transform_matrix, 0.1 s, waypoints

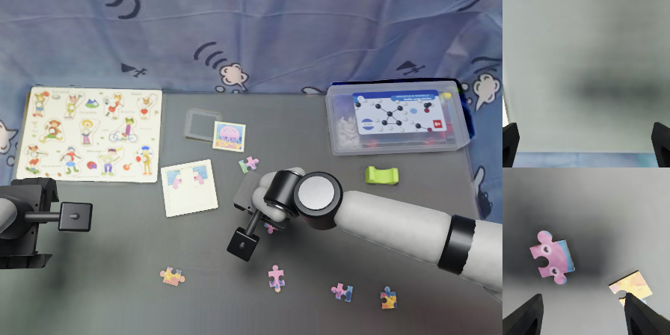R 353 -39 53, 0 0 -100, 46 89 0, 53. L 302 331 138, 0 0 -100, -100 -4 0, 89. Camera 230 -6 743, 29 -1 -96, 1 -100 1
right matrix: -0.890 0.455 -0.002 0.353 0.455 0.890 -0.004 -0.039 0.000 -0.005 -1.000 0.053; gripper: 0.053
left matrix: 0.040 -0.999 0.002 0.302 -0.999 -0.040 0.001 0.331 -0.001 -0.002 -1.000 0.138; gripper: 0.089

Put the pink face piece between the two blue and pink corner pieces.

right matrix: -0.936 0.352 0.004 0.345 0.352 0.936 0.006 -0.051 -0.002 0.007 -1.000 0.051
left matrix: 0.039 -0.999 -0.003 0.303 -0.999 -0.039 0.004 0.331 -0.004 0.003 -1.000 0.139
